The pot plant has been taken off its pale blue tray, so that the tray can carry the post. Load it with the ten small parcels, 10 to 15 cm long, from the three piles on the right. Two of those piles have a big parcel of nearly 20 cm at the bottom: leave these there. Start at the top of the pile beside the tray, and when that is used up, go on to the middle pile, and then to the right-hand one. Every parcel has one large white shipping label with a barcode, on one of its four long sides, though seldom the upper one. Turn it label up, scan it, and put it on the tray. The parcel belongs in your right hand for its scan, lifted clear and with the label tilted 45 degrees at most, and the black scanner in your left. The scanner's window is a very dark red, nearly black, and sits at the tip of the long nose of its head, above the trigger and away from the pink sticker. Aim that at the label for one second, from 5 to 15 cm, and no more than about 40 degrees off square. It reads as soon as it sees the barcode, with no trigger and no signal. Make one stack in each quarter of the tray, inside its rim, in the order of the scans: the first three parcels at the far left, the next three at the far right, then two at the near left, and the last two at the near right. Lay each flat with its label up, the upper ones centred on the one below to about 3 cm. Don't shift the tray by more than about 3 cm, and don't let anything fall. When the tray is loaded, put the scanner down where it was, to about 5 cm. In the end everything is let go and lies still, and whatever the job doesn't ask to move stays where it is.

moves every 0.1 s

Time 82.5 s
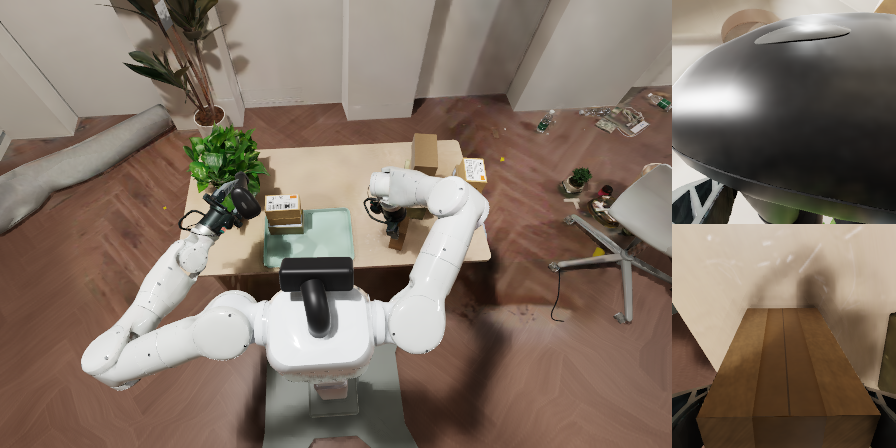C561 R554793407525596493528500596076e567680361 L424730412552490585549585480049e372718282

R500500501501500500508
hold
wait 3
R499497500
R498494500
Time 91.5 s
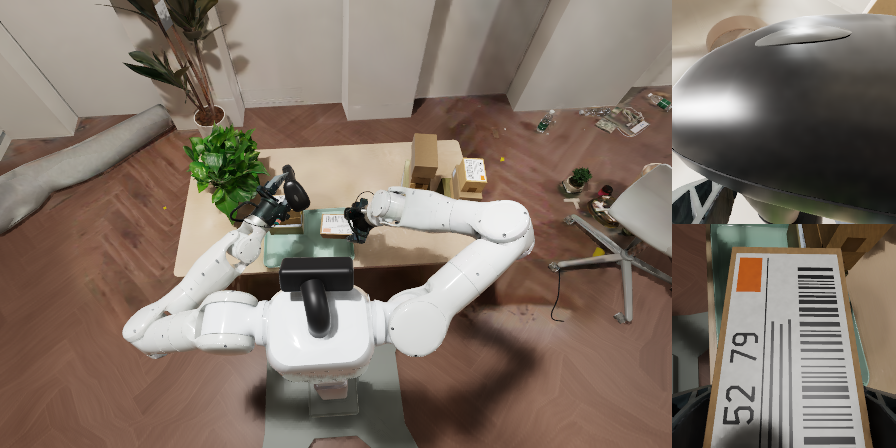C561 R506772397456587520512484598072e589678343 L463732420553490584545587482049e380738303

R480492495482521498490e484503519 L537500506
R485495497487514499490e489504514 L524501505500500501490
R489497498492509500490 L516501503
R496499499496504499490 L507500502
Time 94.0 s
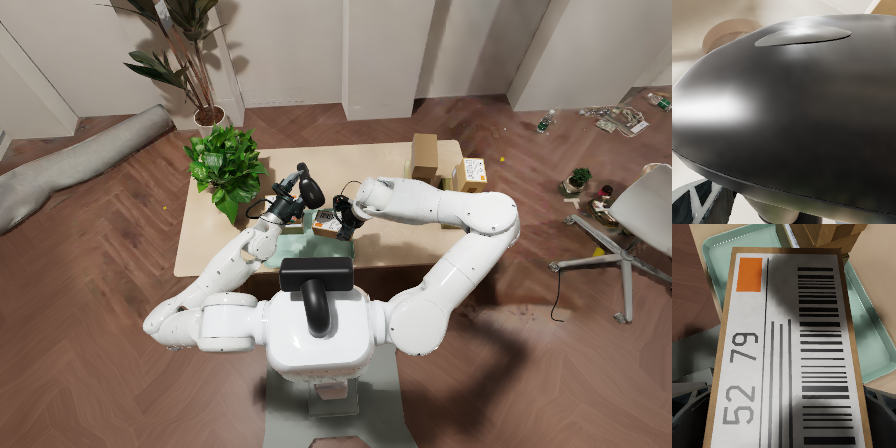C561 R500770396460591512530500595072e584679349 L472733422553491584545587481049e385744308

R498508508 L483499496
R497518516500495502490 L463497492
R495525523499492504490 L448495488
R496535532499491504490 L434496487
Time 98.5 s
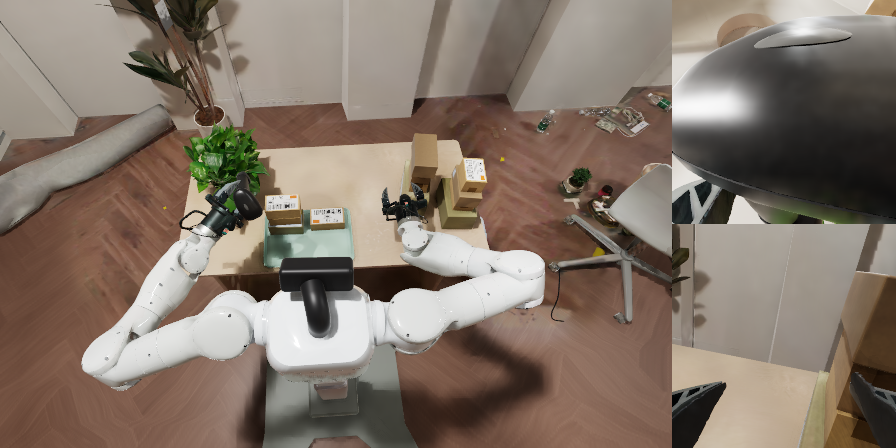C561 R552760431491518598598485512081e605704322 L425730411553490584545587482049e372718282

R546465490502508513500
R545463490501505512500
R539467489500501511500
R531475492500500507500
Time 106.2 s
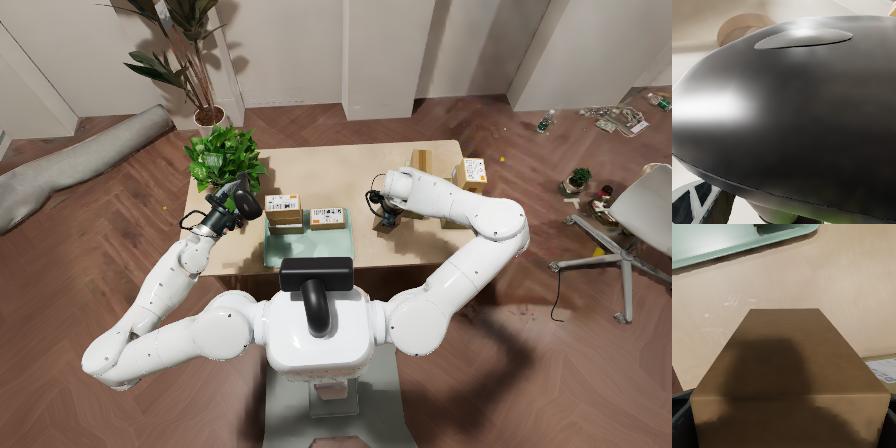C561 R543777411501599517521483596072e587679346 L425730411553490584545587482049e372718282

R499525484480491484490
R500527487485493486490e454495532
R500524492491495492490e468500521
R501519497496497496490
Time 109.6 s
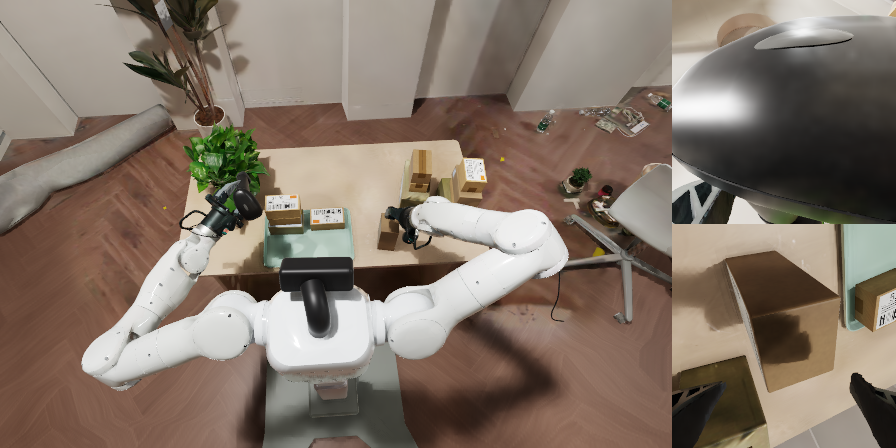C561 R550773407474584548407464512081e593664327 L425730411553490584545587482049e372718282

R515504498516468504500
R515506496516467503500
R515507496517467502500
R515510496519467500500
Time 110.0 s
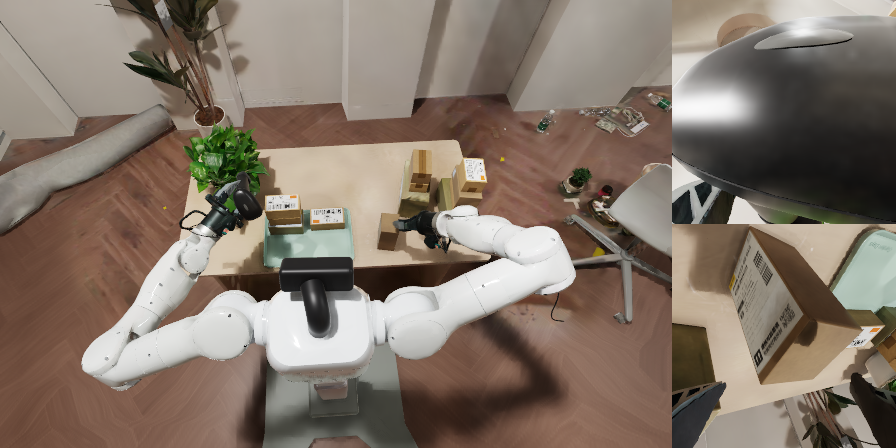C561 R553774406445569547418465455081e599673323 L425730411553490584545587482049e372718282

R515513495520467498500
R512513495521467496500
R511513495522468495500
R508512494521470495500
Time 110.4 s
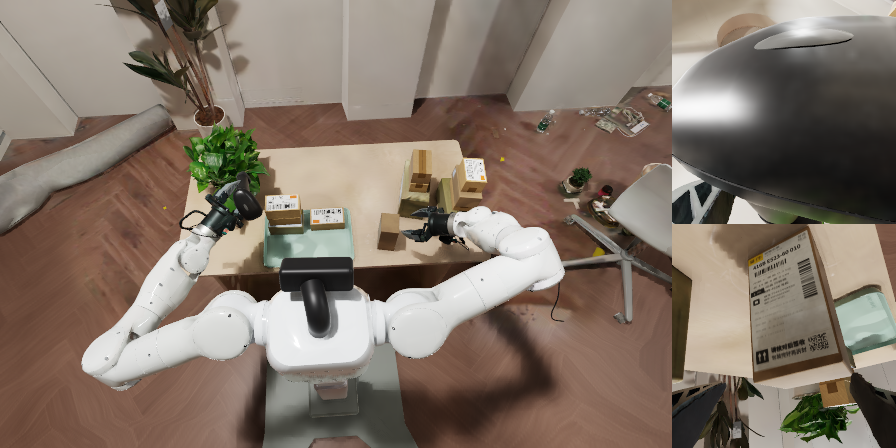C561 R557776405427557537450492414081e600682328 L425730411553490584545587482049e372718282

R507512494519473494500
R504509496513481494500
R502507498508488496500
R500503499504495498500
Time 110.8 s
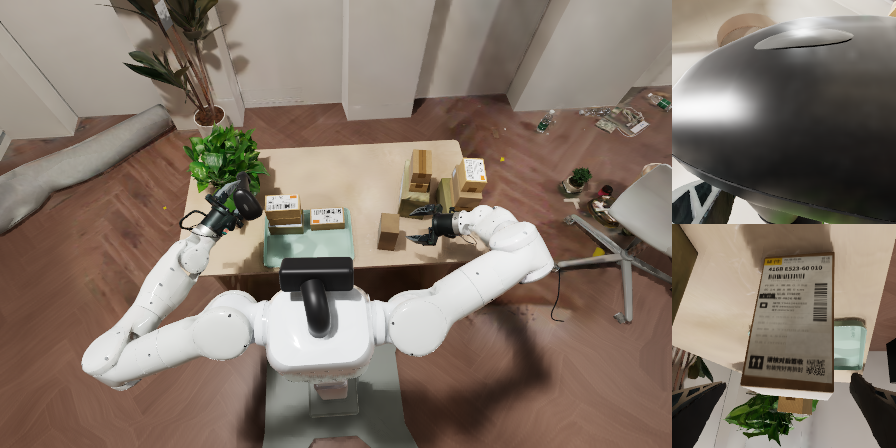C561 R558779403422556529473511404081e599686333 L425730411553490584545587482049e372718282

R501503500
R500501500
hold
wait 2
R495503501500498500500
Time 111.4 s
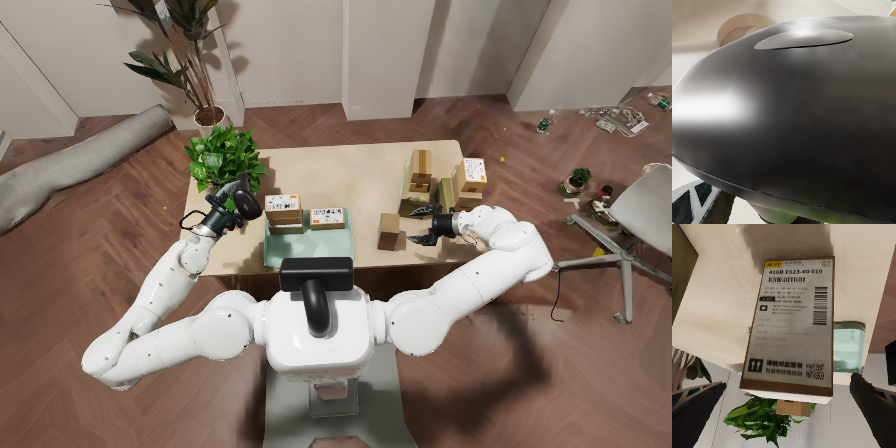C561 R558779403422556529473511404081e599686334 L425730411553490584545587482049e372718282

R491507502500497501500
R489508501
R490509499499498500500
R489508500
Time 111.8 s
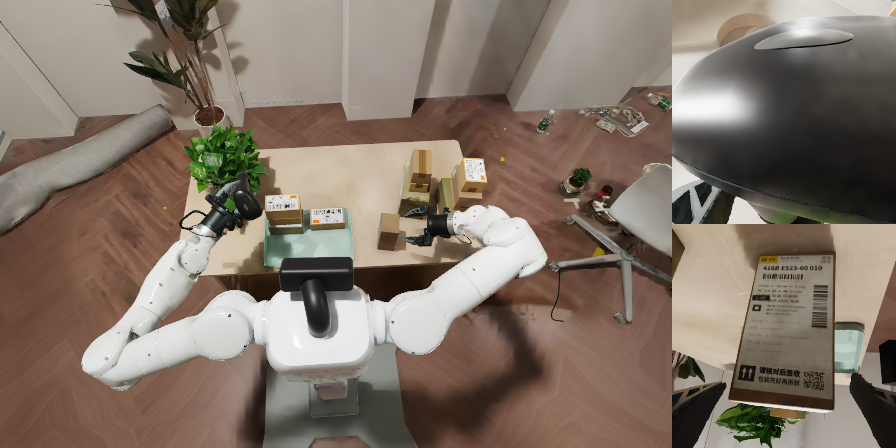C561 R555782404421556526476511404081e597688337 L425730411553490584545587482049e372718282

R489509501e500507502
R492506503e501508501
R496503505
R500502507
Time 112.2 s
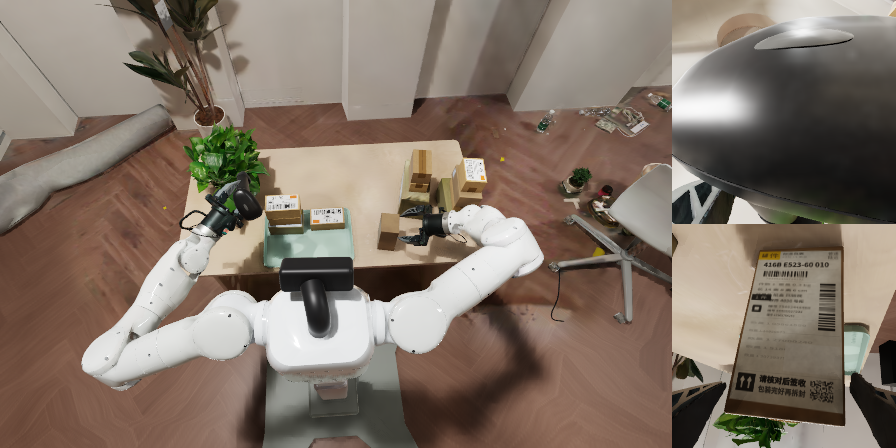C561 R552784406421556526476511404081e596690339 L425730411553490584545587482049e372718282

R501501506
R499502505
R497503504499499500500
R494504503498498501500
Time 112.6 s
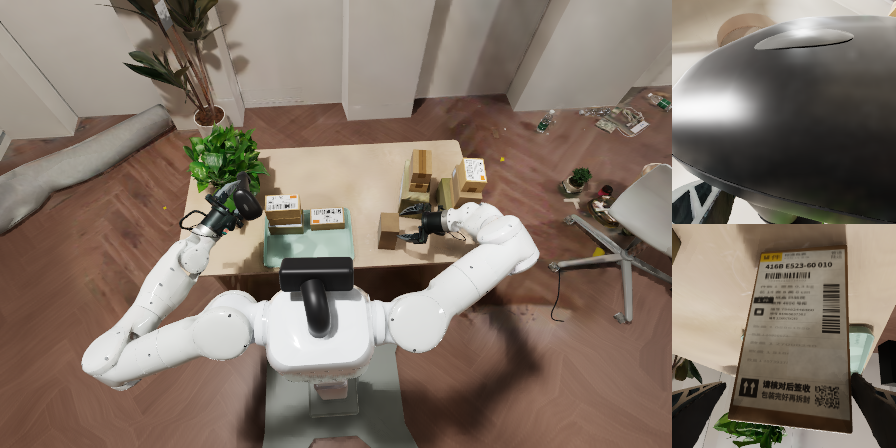C561 R551785408421556525477510403081e595691341 L425730411553490584545587482049e372718282

R492505503498497500500
R492506500497495500500
R492506499497494500500e495510507
R496505499498497500500e499508503
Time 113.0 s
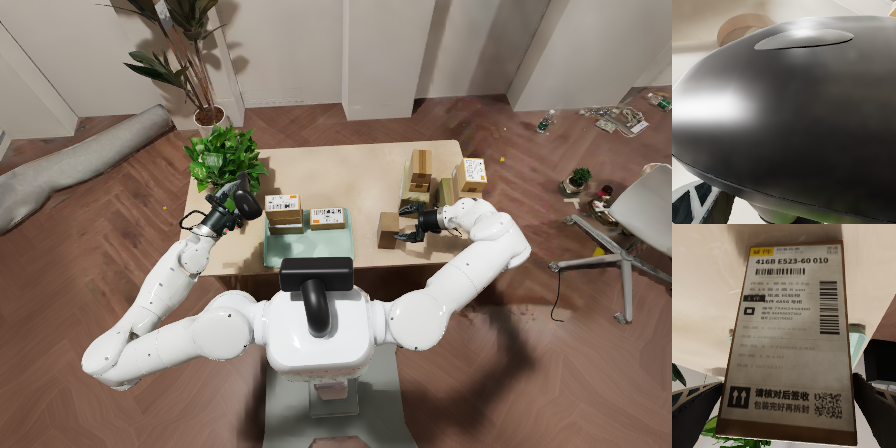C561 R548786408419556518483507402081e593694344 L425730411553490584545587482049e372718282

R499502499
hold
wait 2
R499502499499499500500
R496504499498498500500
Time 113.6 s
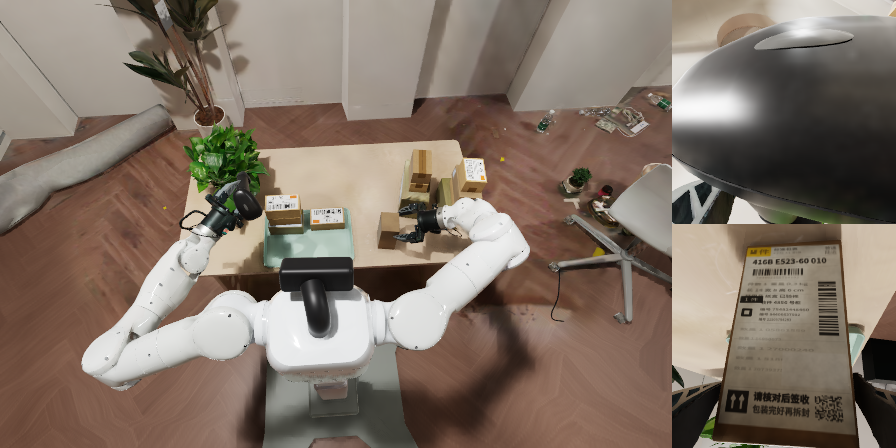C561 R547787408419556516484505401081e592695345 L425730411553490584545587482049e372718282

R490507498497495500500
R486509497496493501500
R488509498496494500500
R491508498497496500500
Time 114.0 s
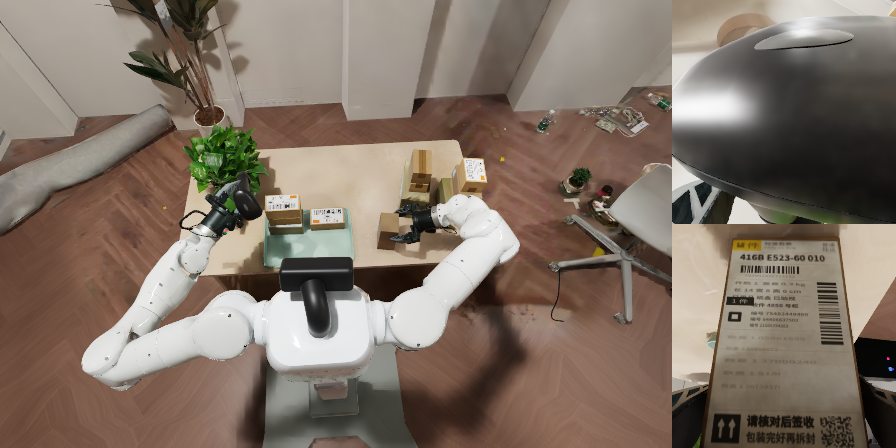C561 R544789407418556508491501400081e589698349 L425730411553490584545587482049e372718282

R495503499499498500460
R498502500500499500460
R499501500500499500460
R499501500500500500460
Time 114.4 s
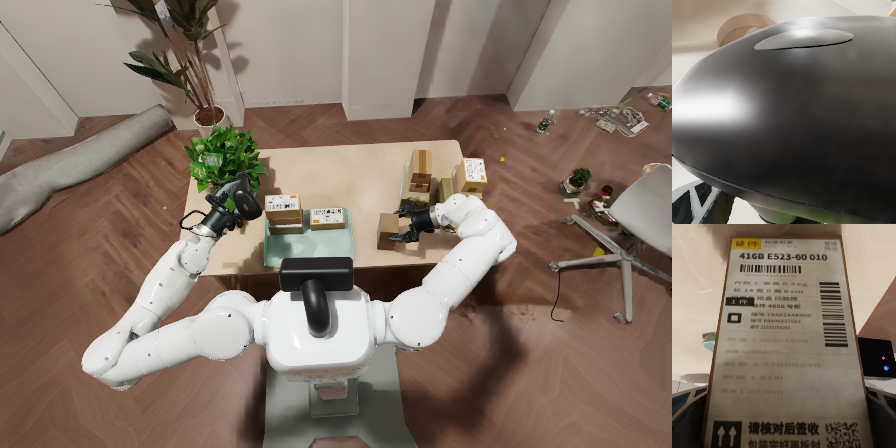C561 R543790407418556506492500400073e588699350 L425730411553490584545587482049e372718282

R500501500500500500460
R500500500500500500460
R500500499
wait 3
R500497500
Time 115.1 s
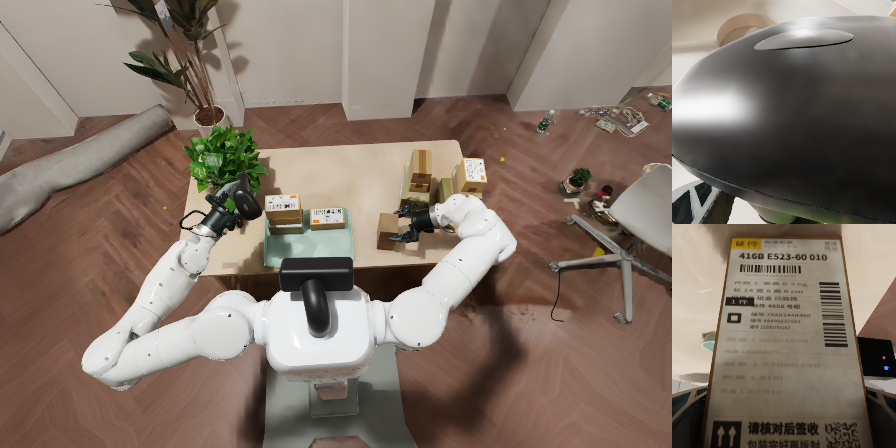C561 R542790407418556506492500400073e588699350 L425730411553490584545587482049e372718282

R500493500499501500490
R496486500494506501490
R492480501490511503490
R486476502484518504490
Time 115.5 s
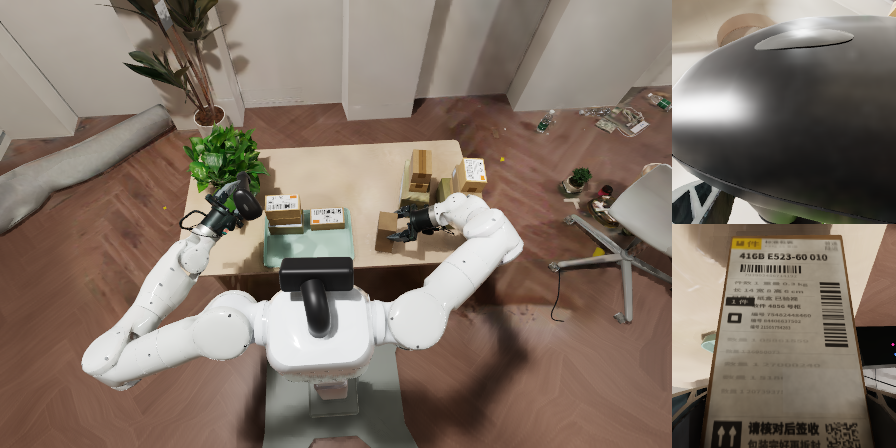C561 R540786406418557508481486403073e590694347 L425730411553490584545587482049e372718282

R482476501478523505490
R479478500476526505490
R479480500474527504490
R479482498473527503490
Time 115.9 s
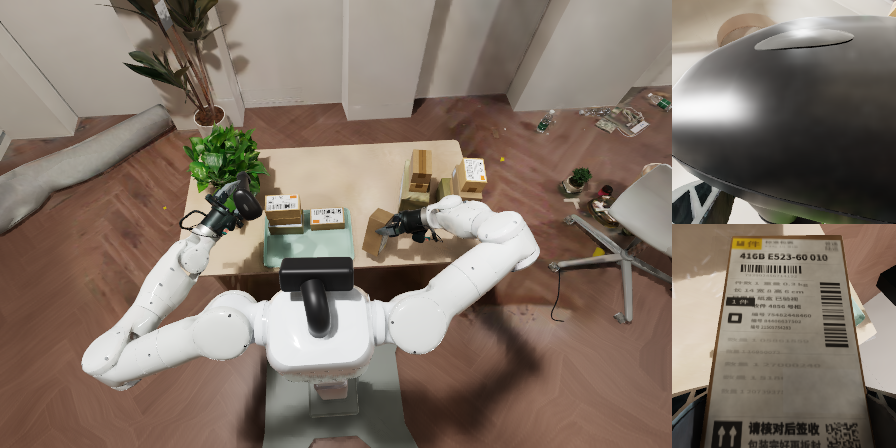C561 R533780405421559518448451430073e594687340 L425730411553490584545587482049e372718282

R480483498473527503490
R480484497473526503490
R480486497473526503490
R480488497473527504490
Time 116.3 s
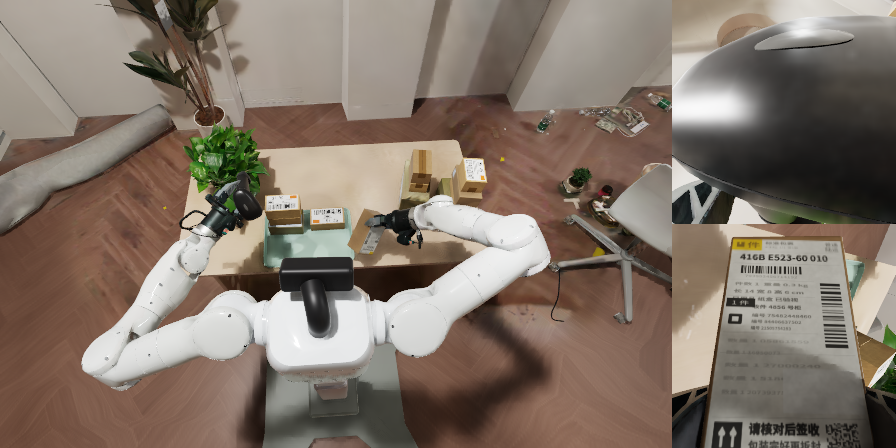C561 R527777404428565522431432475073e596682336 L425730411553490584545587482049e372718282

R480489496474527504490
R480490496475528504490e501493495 L505500501
R480490496475528504490e498492498 L509500502
R479490496476529504490 L521498503500500501490
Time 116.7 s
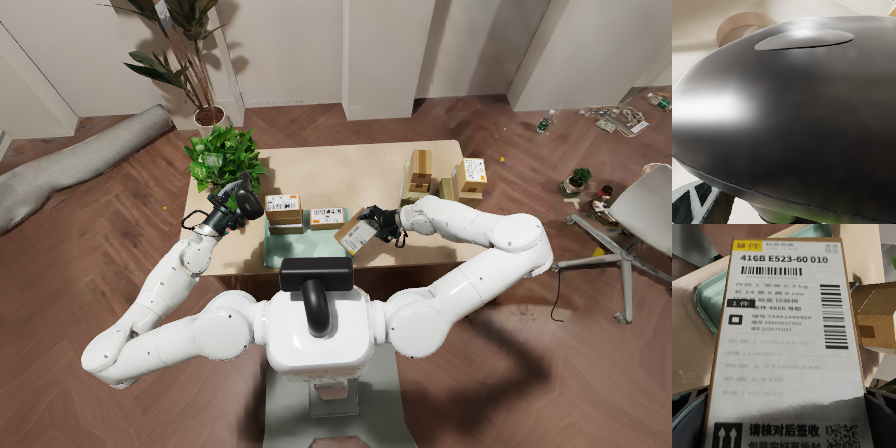C561 R520775402435571525437430534072e596679334 L427731412553490584545587482049e372718283

R480491496477530503490 L530497505
R480491494477530503490 L543497506
R480491494478530502490 L550498508501502501490
R480490495479529501490 L555501507500502503490
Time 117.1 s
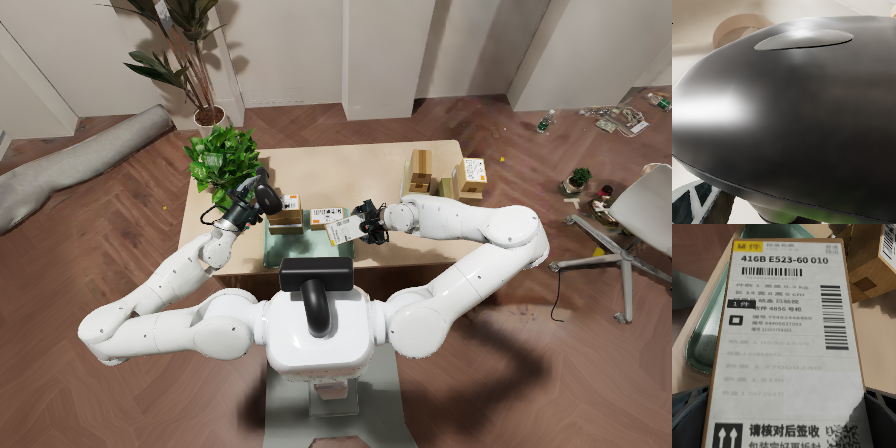C561 R513773400445579528468449580072e593674336 L440729415553490585544588483049e369712295

R479490494479529501490 L558499509
R480490494479528500490 L562495508501502500490e527569521
R479490494478526500490e487500516 L557492508
R481490496480524500490e488502516 L544494507
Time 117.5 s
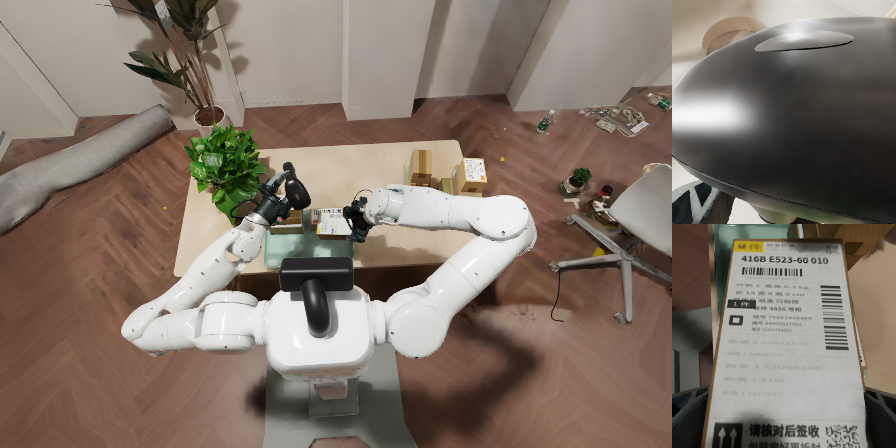C561 R506769396458588520512483598072e587672343 L464729420553492585541590483049e379737304

R483491497482521501490 L537496505
R488493499488514500490 L525498504501501501490
R492495501493509500490 L516499502
R495497501497504500490 L507499501
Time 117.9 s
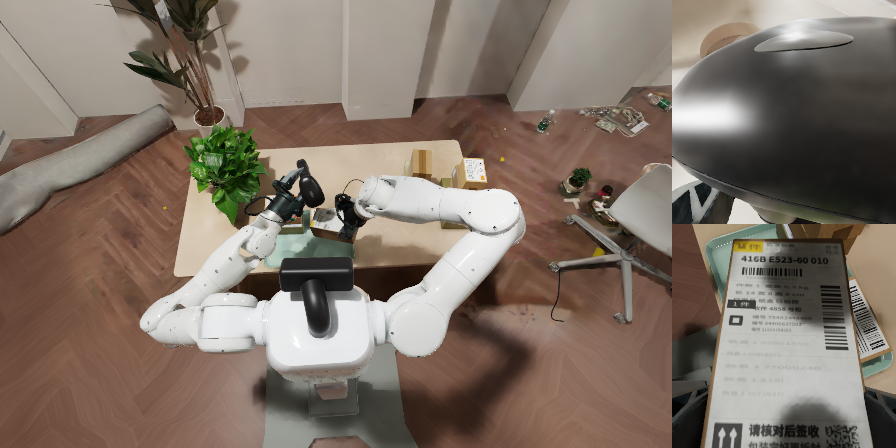C561 R502767395461591513530500595072e583672346 L473728422554492584540590483049e384743310

R498498502 L503499500
R499499501
hold
R499499501
R499499501
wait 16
R499503506500499501490 L491500498
R498506511500497502490 L483499497
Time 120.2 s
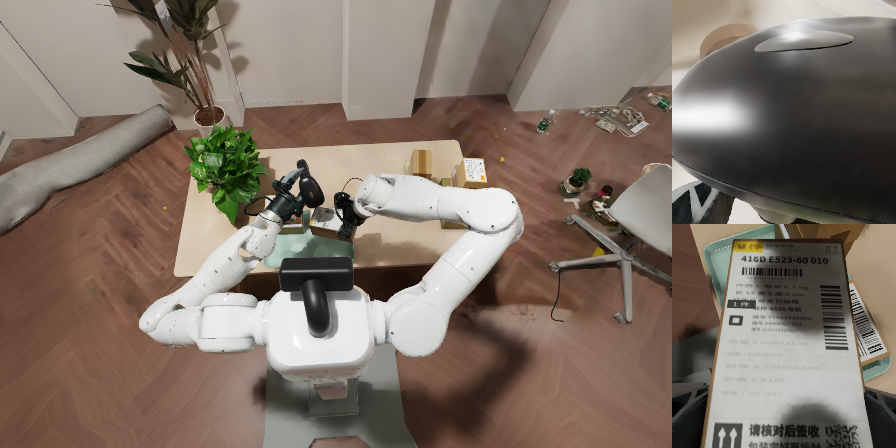C561 R501767397460591513529500596072e582673348 L472728421554492584540590483049e383741308

R496515523499493504490 L462498493
R494522532499490505490 L447496489
R494529541499488505490 L434496488
R492532544500486505490 L430496486
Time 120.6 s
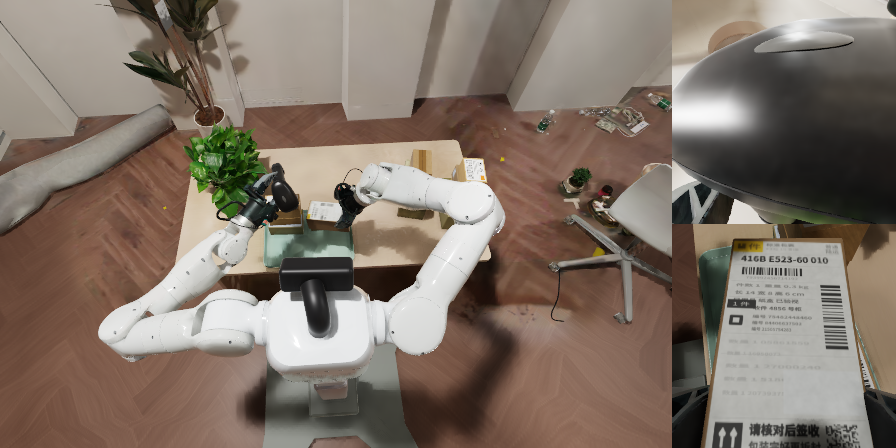C561 R497774411450587505513502599072e574679356 L450727416554491584542589483049e372723297

R493534544501486505490 L434498487e492464457
R493534541501487505490 L436497486e509510446
R495534532501490504490 L440494490e512519451
R495534524501493503490 L452495496500496501490
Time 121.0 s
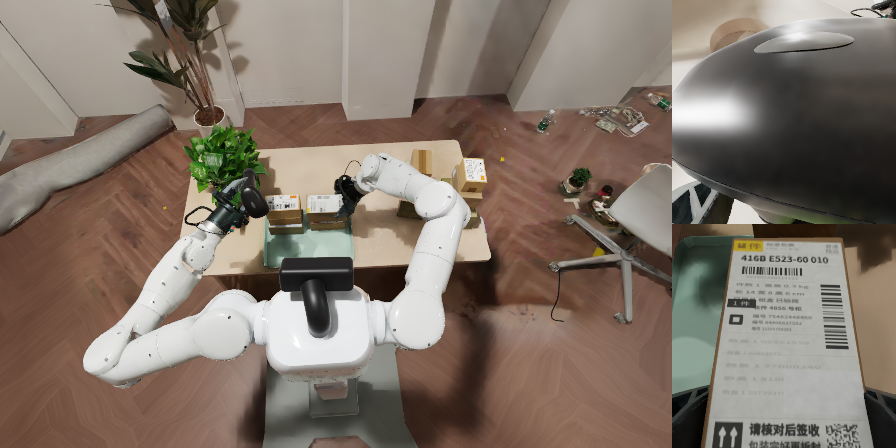C561 R494786427444583498496500600072e561692366 L430726411555492583540590482049e372719283

R497529511500496501490 L481496498
R499524504 L494498500
R500515499
R501509498e500510500
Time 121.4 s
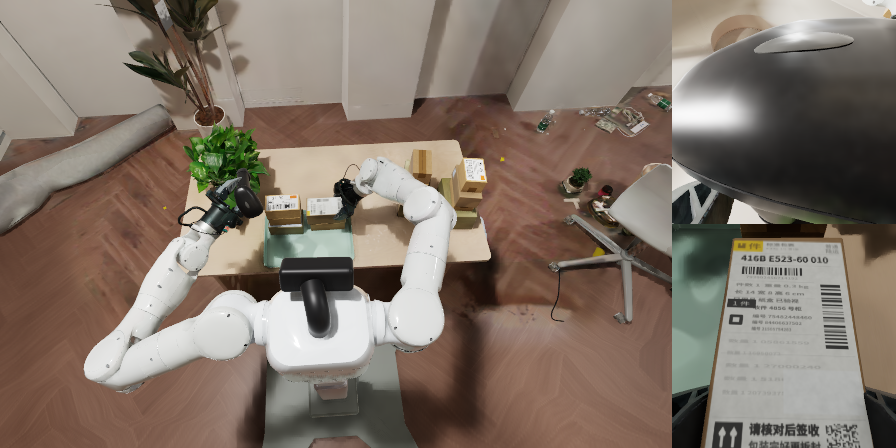C561 R494794429443582497494499600072e556700368 L427726411554492584540590483049e373720280

R501504499
hold
R502501500
R502501500
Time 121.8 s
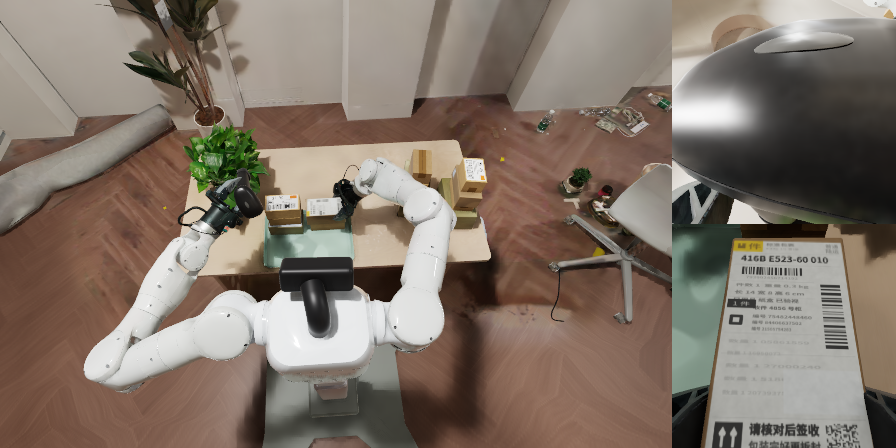C561 R493795429443582497494499600072e557701368 L427726411554492584540590483049e373720280

R502501499
R502501499
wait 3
R501500499500500500514
R501500500500500500510
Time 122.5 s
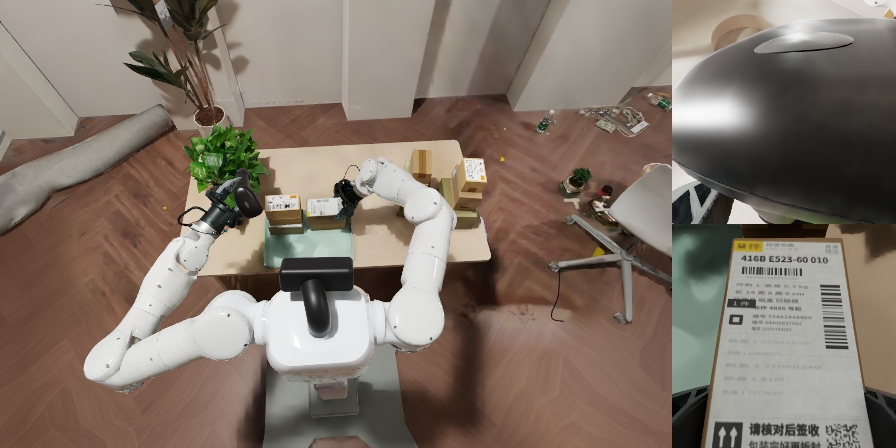C561 R494795429443582497494500600076e557701367 L427726411554492584540590483049e373720280

R500500500500500500508
hold
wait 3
R501498500
R502495500
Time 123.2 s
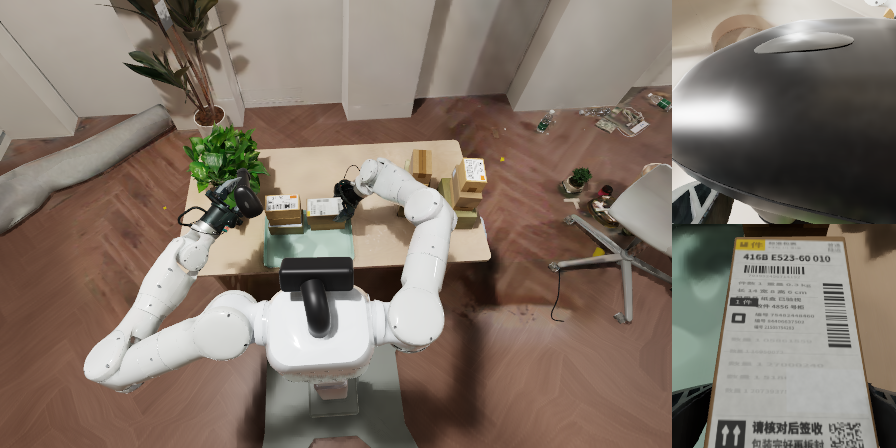C561 R494795428443582497494500600081e557701367 L427726411554492584540590483049e373720280

R507489501
R511484502
R517479503500502501500
R520476503501504502500
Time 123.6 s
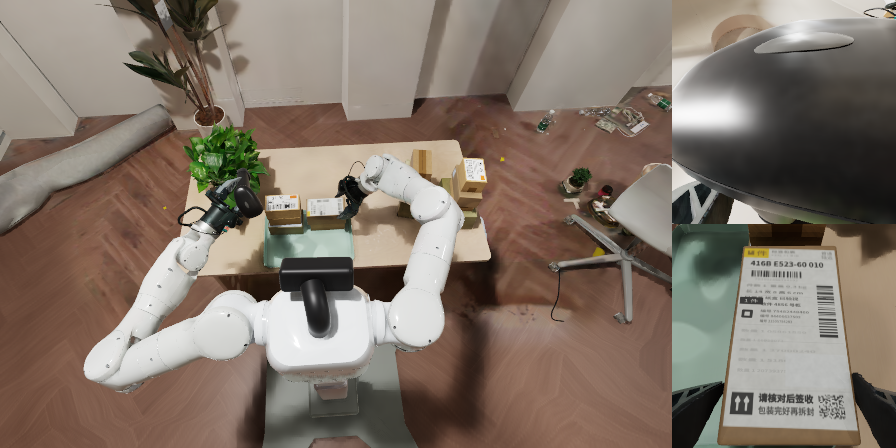C561 R499789428443582497495500600081e563697365 L427726411554492584540590483049e373720280

R529475504504512507500
R536474505506518511500
R548475504509526514500
R553475504512532516500
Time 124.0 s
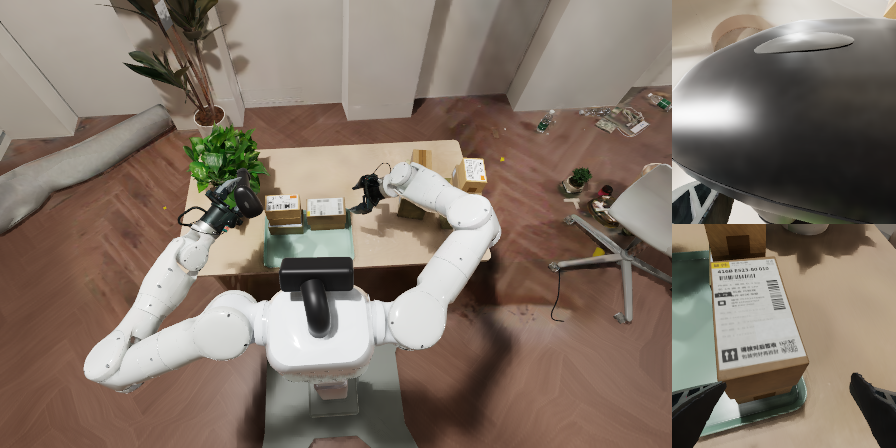C561 R514780431434571525525490596081e582693353 L427726411554492584540590483049e373720280

R554478501512534516500
R552481501513534515500
R549483500513533514500e537518444
R548486499512533513500e527519452
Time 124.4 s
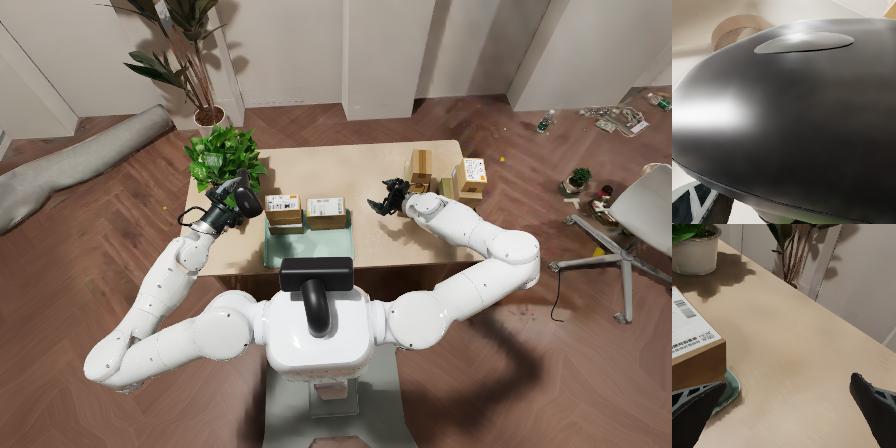C561 R534771434445548568570483569081e601697332 L427726411554492584540590483049e373720280

R548489498512534512500
R547490496511533511500
R547489494510533511500
R549487495510533512500
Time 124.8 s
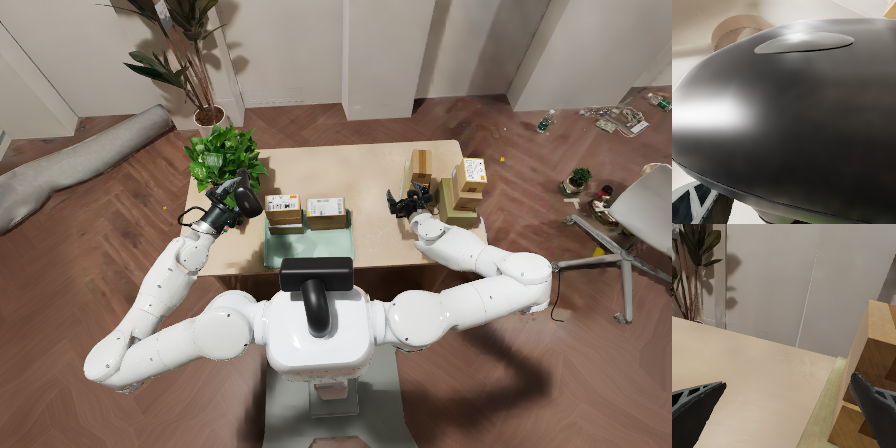C561 R555765434480527594596488524081e605702322 L427726411554492584540590483049e373720280

R543488494508529511500
R539488494506526509500
R525491495504517506500
R514494497503509504500
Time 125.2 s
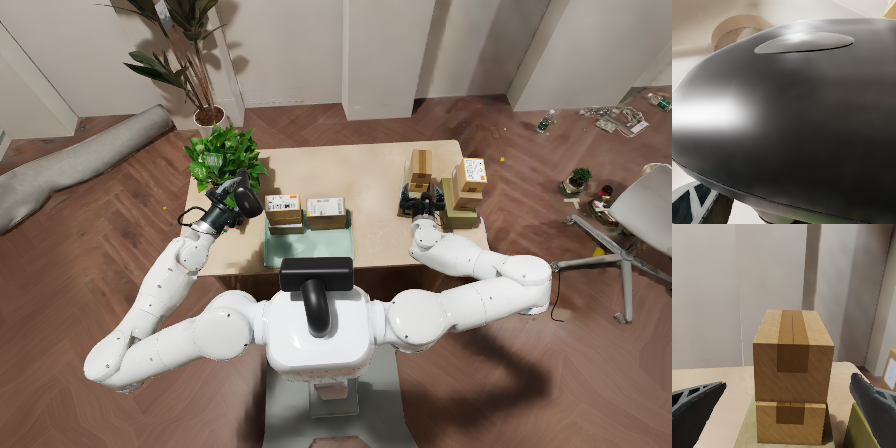C561 R569761432508518598600498492081e606703321 L427726411554492584540590483049e373720280

R506497499501504502500
hold
hold
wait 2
R501500505
